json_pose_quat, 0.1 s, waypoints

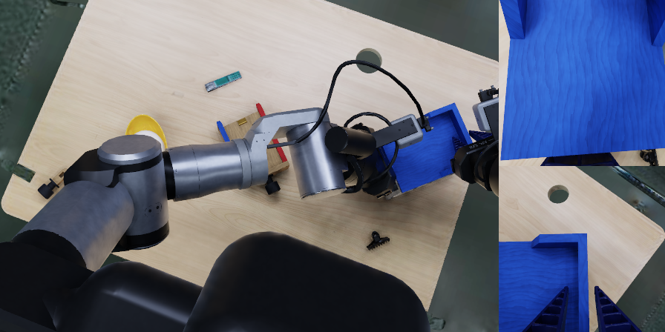R 453 -232 141, 44 39 -81, 66 -75 -1, 29. L 381 -138 75, 29 -52 -80, -74 -66 16, 0. Camera 118 24 1226, 15 6 -99, 35 -94 0
{"right": {"position": [0.453, -0.232, 0.141], "rotation": [0.113, -0.890, -0.335, -0.288], "gripper": 0.029}, "left": {"position": [0.381, -0.138, 0.075], "rotation": [0.193, 0.876, -0.367, 0.246], "gripper": 0.000}}

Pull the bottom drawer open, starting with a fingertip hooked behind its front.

{"right": {"position": [0.454, -0.233, 0.142], "rotation": [0.111, -0.887, -0.342, -0.288], "gripper": 0.028}, "left": {"position": [0.386, -0.140, 0.065], "rotation": [0.184, 0.876, -0.372, 0.248]}}
